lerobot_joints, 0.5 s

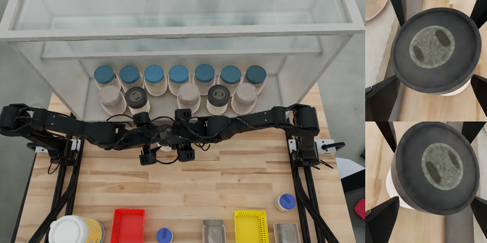R joints -2 113 81 -22 16 -20, 69 33 115, 31 56 -77, 91 8 42, 70. L joints 0 85 46 -15 -22 2, 59 102 115, 37 -56 -74, -93 -18 -32, 70. Camera -300 -21 1051, 41 3 -91, 1 -100 -2
{"right_j1.pos": -2.3, "right_j2.pos": 112.7, "right_j3.pos": 80.6, "right_j4.pos": -21.8, "right_j5.pos": 16.5, "right_j6.pos": -19.7, "right_grip.pos": 88, "left_j1.pos": -0.1, "left_j2.pos": 84.7, "left_j3.pos": 46.0, "left_j4.pos": -14.7, "left_j5.pos": -21.8, "left_j6.pos": 2.0, "left_grip.pos": 88}

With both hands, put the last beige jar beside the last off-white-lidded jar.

{"right_j1.pos": -3.6, "right_j2.pos": 111.1, "right_j3.pos": 92.4, "right_j4.pos": -35.0, "right_j5.pos": 14.5, "right_j6.pos": -19.2, "right_grip.pos": 87, "left_j1.pos": 3.4, "left_j2.pos": 78.8, "left_j3.pos": 55.2, "left_j4.pos": -27.6, "left_j5.pos": -18.1, "left_j6.pos": 5.0, "left_grip.pos": 86}
